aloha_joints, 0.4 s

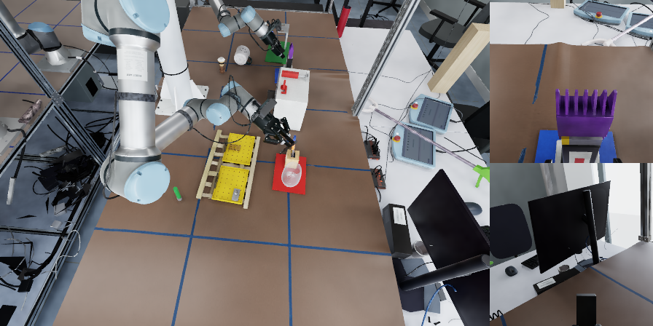R joints 35 -89 121 -89 46 -254, 559 -491 260, 79 -47 -39, -57 -81 -17, 18. L joints -32 -104 -108 -117 -69 -68, 557 287 157, 71 0 -70, 1 -100 2, 59. Camera 422 -1125 1014, -3 57 -82, 100 8 1
[-0.564, -1.822, -1.882, -2.039, -1.212, -1.184, 0.67, 0.605, -1.561, 2.114, -1.548, 0.803, -4.427, 0.20]

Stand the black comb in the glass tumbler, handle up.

[-0.564, -1.822, -1.882, -2.039, -1.212, -1.184, 0.67, 0.624, -1.544, 1.937, -1.382, 0.599, -4.611, 0.00]
